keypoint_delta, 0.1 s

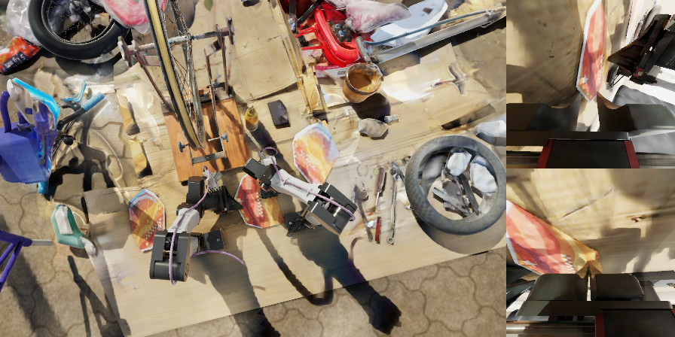R 71 1243 124, 1 100 0, 99 -1 13, 0. L -56 1233 80, 81 55 19, 54 -84 8, 32. Camera 1258, 0 98 18, 100 0 0

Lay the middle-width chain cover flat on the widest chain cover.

R500500500495500499504500501 L519499504498505505492510495
